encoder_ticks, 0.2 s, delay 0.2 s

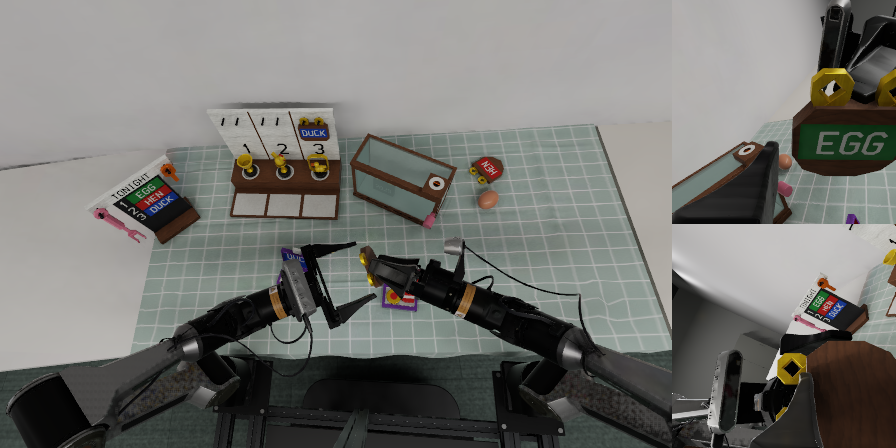R joints 47 66 -17 -28 -47 82, 178 -16 265, 41 91 -3, 40 -21 -89, 62. L joints -39 66 -16 36 -52 -5, 167 20 260, 36 -93 0, -89 -34 -31, 86. Camera 0 0 850, 39 10 -91, 2 -100 -9
2584,2796,1851,1726,1509,2984,62,1607,2799,1869,2456,1459,1996,86

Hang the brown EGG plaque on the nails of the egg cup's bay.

2584,2796,1851,1726,1509,2984,21,1577,2821,1850,2414,1463,2026,86
